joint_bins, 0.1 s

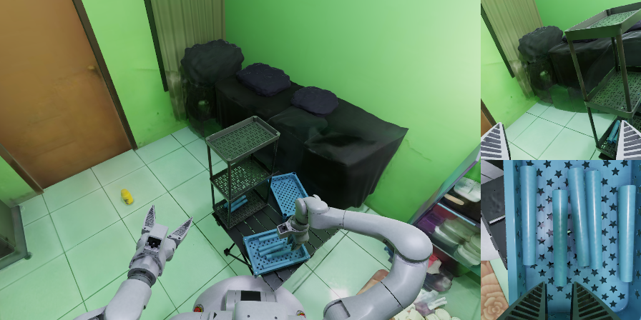R joints 89 -50 -135 -130 41 -42 61, 397 -177 91, 0 1 -100, 95 33 0, 26. L joints 137 50 -168 -142 -167 65 39, 290 291 486, 94 -1 -34, -11 -96 -27, 119. Camera -125 59 1187, 70 2 -72, 5 -100 2

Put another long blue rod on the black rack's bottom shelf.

126 128 127 128 127 129 125 59 128 128 128 128 128 128 128 253
